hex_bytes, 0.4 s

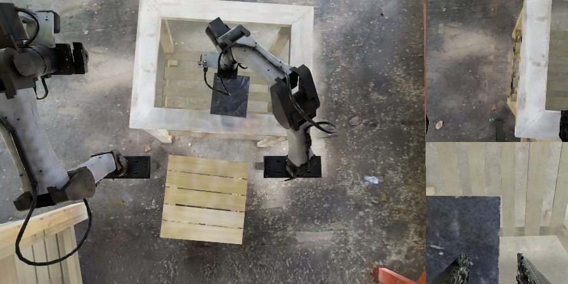R 77 916 337, 0 100 0, 11 0 99, 36. L -344 625 269, -1 88 48, 100 0 1, 94. Camera 941, 3 100 9, 100 -3 0

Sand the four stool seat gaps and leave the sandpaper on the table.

7FF76A5738018BD801846800800800800800800000
